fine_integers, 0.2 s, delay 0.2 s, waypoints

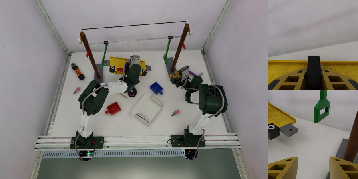R 417 -256 120, 82 57 -12, 57 -82 -1, 37. L 490 36 169, 97 13 -19, 7 -95 -30, 16. Camera -172 10 950, 50 0 -87, -1 -100 -1
41660,-25643,11964,-19956,-6158,-17670,3692,48961,3562,16944,-22218,1977,-17999,1591

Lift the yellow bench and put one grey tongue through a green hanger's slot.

41718,-25743,11991,-19920,-6153,-17664,3696,49127,3851,18099,-22114,1801,-18172,0
